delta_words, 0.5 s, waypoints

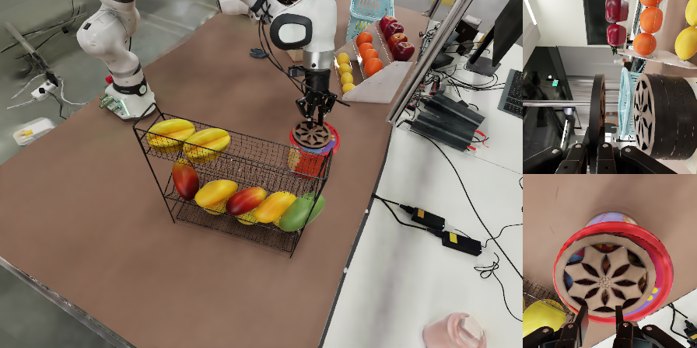R 220 644 672, 13 93 -35, 94 0 35, 32. L 186 594 1419, 96 2 27, -1 100 -4, 10. Camera 871, 5 81 58, 100 -6 0

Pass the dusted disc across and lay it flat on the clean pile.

R right 5 up 2 away 7 tipaway 2 ccw 1 tipleft 1 open 1 L right 1 down 2 away 2 tipaway 2 tipright 1 close 10
